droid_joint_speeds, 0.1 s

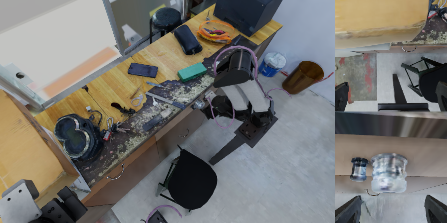R joints 31 131 3 78 25 20, 237 -281 -56, 71 -7 -70, 0 -100 9, 67. L joints 22 61 84 -87 10 20, 196 389 317, 46 0 -89, 0 -100 1, 90. Camera 44 180 764, 34 -30 -89, -67 -74 0

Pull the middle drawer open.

[-0.16, 0.48, 0.29, 0.36, -0.18, -0.21, 0.27, -1.11, 0.17, 0.21, -0.08, -0.01, 0.00, 0.40]
